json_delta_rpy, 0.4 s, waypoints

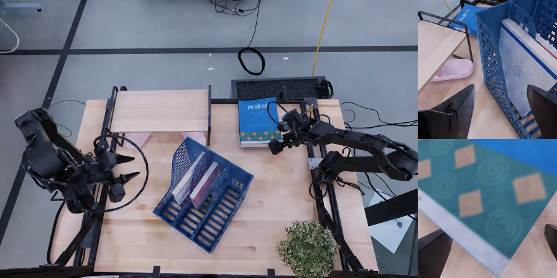R 139 -285 39, 23 38 -90, 55 -81 -20, 77. L -67 217 323, 38 -72 -59, -89 -46 -2, 43. Camera -310 -36 1041, 42 4 -91, 2 -100 -3

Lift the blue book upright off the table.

{"right": {"position": {"x": 5.3, "y": 0.7, "z": 14.9}, "rotation": {"roll": 9.0, "pitch": 5.8, "yaw": -0.5}, "grip": 0.92}, "left": {"position": {"x": 0.1, "y": 0.0, "z": 0.0}, "grip": 0.55}}
